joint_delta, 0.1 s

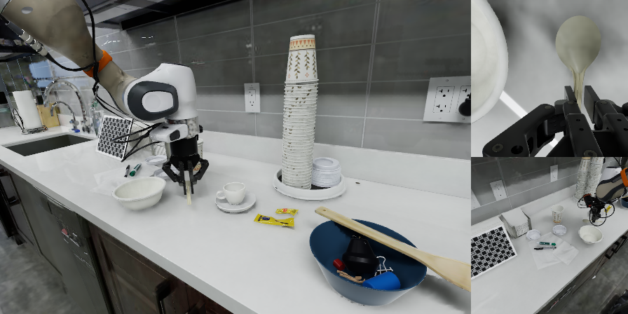R joints 17 19 -24 -121 14 139 116, 572 -50 46, 0 6 -100, 75 -66 -5, 15. Camera 146 -567 361, 75 58 -33, 59 -80 -6

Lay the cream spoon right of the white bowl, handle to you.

R523441472426505517634485
